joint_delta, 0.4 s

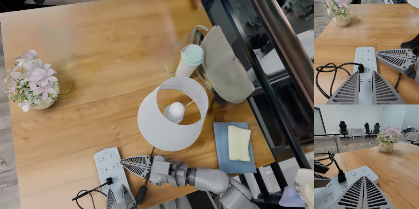R joints -84 5 -36 -109 -18 -44 33, 475 278 65, 45 79 -41, 87 -50 0, 0. L joints 147 65 -50 -151 -111 37 56, 388 322 94, 64 4 -77, 6 -100 -1, 35. Camera 408 293 878, 29 -23 -93, -29 -95 14

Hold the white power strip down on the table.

R528527493562504526488500 L519519494512494481496501
